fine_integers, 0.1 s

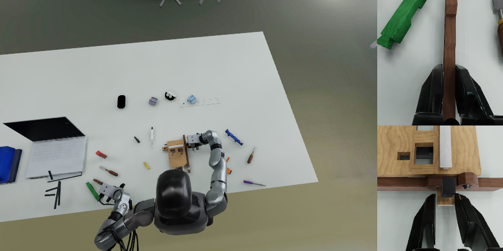R 328 -58 20, -5 70 -71, 100 8 0, 20. L 112 388 15, 34 62 -71, 87 -49 0, 12. Camera 24 -35 1083, 38 -3 -93, -7 -100 0
32819,-5790,1986,-16883,-18187,-6911,1982,11205,38791,1526,-22343,-13132,-9256,1187

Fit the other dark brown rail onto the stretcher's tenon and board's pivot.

32823,-5791,1999,-16890,-18172,-6909,0,11298,38721,2592,-22343,-13132,-9256,0
